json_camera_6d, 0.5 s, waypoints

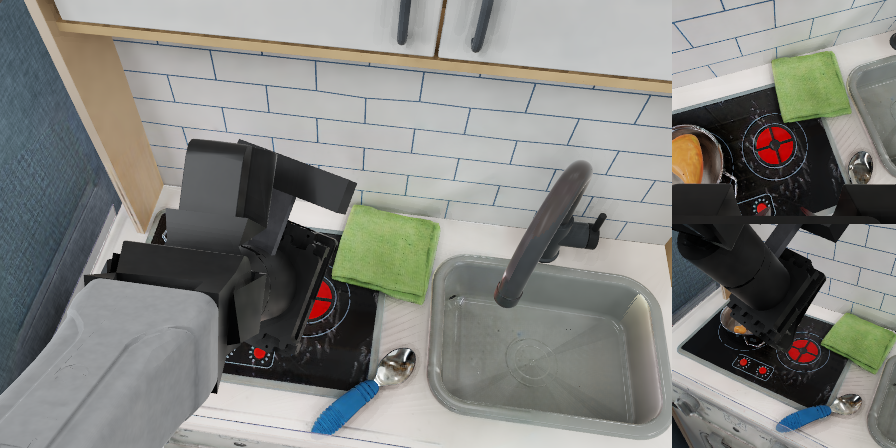R -49 90 580, 26 4 96, 90 36 -26, 25. Camera 679, 0 -56 -83
{"arm": {"position": [-0.049, 0.090, 0.580], "rotation": [0.352, -0.934, -0.060, 0.898, 0.355, -0.258], "gripper": 0.025}}

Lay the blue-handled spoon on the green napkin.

{"arm": {"position": [-0.006, 0.120, 0.568], "rotation": [0.506, -0.834, -0.220, 0.769, 0.552, -0.321], "gripper": 0.034}}
